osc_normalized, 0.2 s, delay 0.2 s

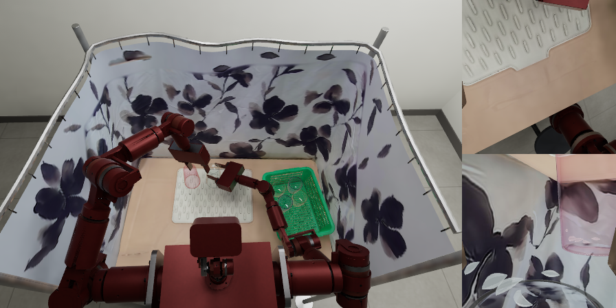R 553 29 127, 49 81 -32, -86 51 1, 70. L 444 81 354, -12 -27 -96, -36 -89 30, 74. Camera -106 -15 1338, 53 -3 -85, -4 -100 2

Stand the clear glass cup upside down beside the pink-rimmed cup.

[0.000, 0.008, 0.002, -0.002, 0.000, -0.007, -1.00, 0.000, 0.000, 0.000, 0.000, 0.000, 0.000, -1.00]
